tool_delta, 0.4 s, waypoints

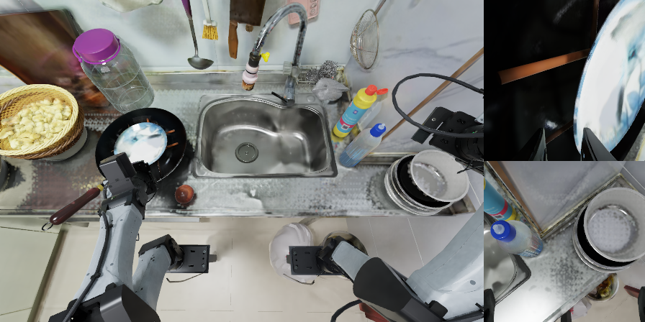R 404 375 207, 34 83 45, 79 0 -61, 98. L -329 626 259, -25 72 64, -27 -69 67, 26. Camera 709, -2 91 42, 100 2 0

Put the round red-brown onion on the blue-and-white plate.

R499500500501500499501 L495518451501495511501
